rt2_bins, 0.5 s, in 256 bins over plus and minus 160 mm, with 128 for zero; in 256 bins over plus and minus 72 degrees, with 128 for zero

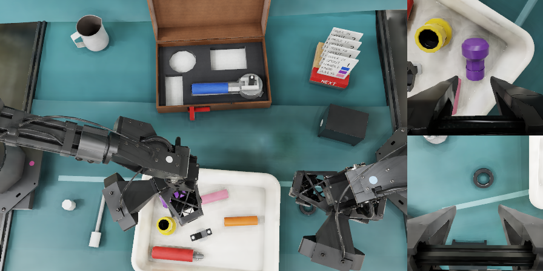R -67 -227 93, 3 -6 -100, 29 96 -5, 54. L -53 63 69, -5 10 -99, 90 45 0, 39. Camera -159 -11 792, 30 3 -95, 2 -100 -2

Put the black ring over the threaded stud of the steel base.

0 124 141 123 137 131 128 53 128 128 128 128 128 128 114
